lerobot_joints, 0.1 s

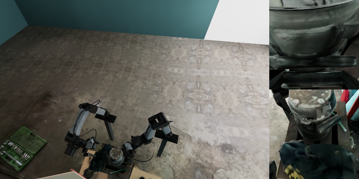R joints -2 116 97 -83 -48 -106, 351 -196 168, -12 75 -66, 99 15 -1, 93. L joints -50 108 28 49 -4 -3, 273 -2 38, 61 -62 -50, -71 -70 1, 67. Camera 619 210 1324, -62 -21 -76, -32 95 0
{"right_j1.pos": -1.7, "right_j2.pos": 116.1, "right_j3.pos": 97.2, "right_j4.pos": -83.3, "right_j5.pos": -47.7, "right_j6.pos": -105.6, "right_grip.pos": 94, "left_j1.pos": -50.4, "left_j2.pos": 107.9, "left_j3.pos": 28.5, "left_j4.pos": 49.4, "left_j5.pos": -4.1, "left_j6.pos": -2.8, "left_grip.pos": 69}

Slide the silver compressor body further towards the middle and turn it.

{"right_j1.pos": -1.7, "right_j2.pos": 116.1, "right_j3.pos": 97.2, "right_j4.pos": -83.3, "right_j5.pos": -47.7, "right_j6.pos": -105.6, "right_grip.pos": 95, "left_j1.pos": -57.2, "left_j2.pos": 110.7, "left_j3.pos": 35.1, "left_j4.pos": 44.3, "left_j5.pos": -23.3, "left_j6.pos": -14.8, "left_grip.pos": 26}
